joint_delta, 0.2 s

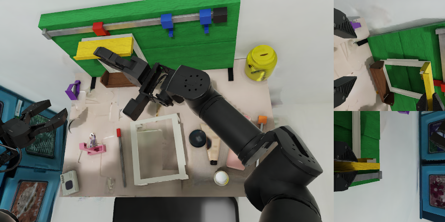R joints -33 -22 52 -75 57 -22 -8, 529 132 276, 50 87 0, 1 -1 100, 17. L joints 3 96 -53 -116 68 -23 10, 399 323 180, 75 -35 -56, -42 -91 0, 75. Camera 150 -205 829, 32 21 -93, 3 -98 -21

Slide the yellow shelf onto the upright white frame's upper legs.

R504493499492499500501516 L500500500500500500500501
